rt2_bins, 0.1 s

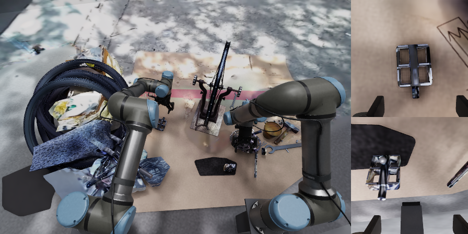R 381 -398 181, -69 1 -73, -3 -100 1, 87. L 723 121 130, -27 15 -95, 37 93 4, 88. Camera -101 22 1313, 55 0 -84, 1 -100 0

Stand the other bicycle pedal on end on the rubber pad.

0 128 128 128 128 128 128 0 128 128 129 128 128 129 0
